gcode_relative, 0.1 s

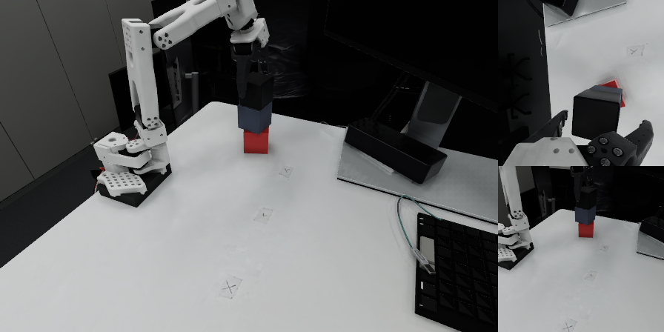R 139 205 147, 21 31 -93, -8 -94 -33, 77. Camera 326 -288 353, -31 72 -62, 92 39 -1

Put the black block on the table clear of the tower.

G91 G1 X0.9 Y1.4 Z10.3 A2.0 B-1.3 C0.0 S78.3
